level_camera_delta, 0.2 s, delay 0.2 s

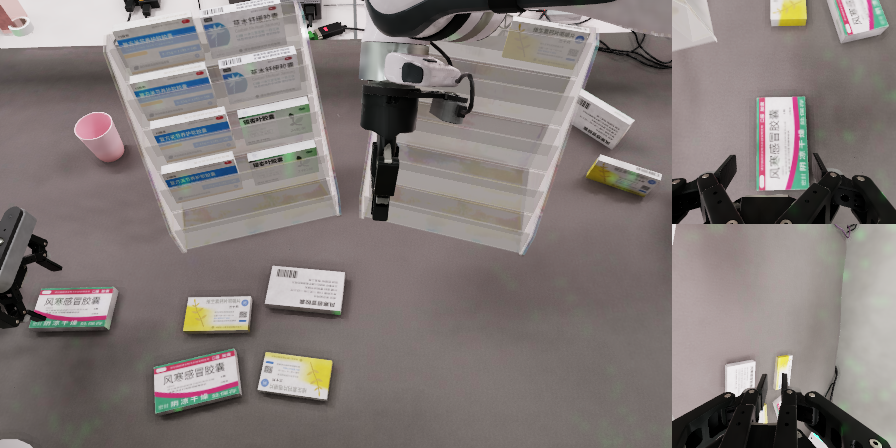R 42 581 372, -9 76 -65, -1 -65 -76, 20. L -513 741 317, 28 96 0, 0 0 -100, 89. Camera 799, -3 86 52, 100 4 0

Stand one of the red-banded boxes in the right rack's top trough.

R500500500500500500501 L495503491501500502499
